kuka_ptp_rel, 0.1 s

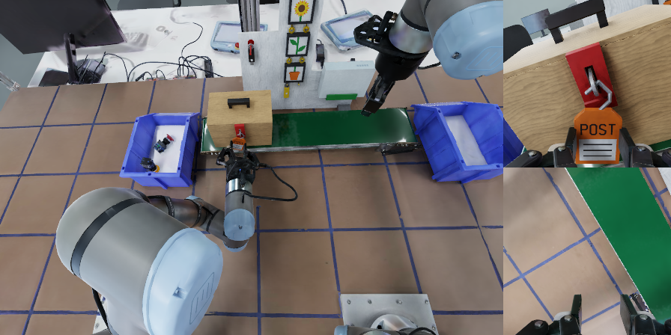R joints 85 -84 83 -90 -90 -65, 549 -288 351, 0 0 -100, 86 -50 0, 39. L joints -119 -134 -120 53 121 8, 575 56 135, 95 6 -31, -4 -95 -31, 43. Camera 183 -26 814, 41 5 -91, -1 -100 -6

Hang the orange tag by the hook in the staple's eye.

R: GRIP(39.8)
L: PTP_REL {A1 0.11, A2 -0.19, A3 -0.04, A4 0.51, A5 -0.58, A6 -2.18}
L: GRIP(32.4)
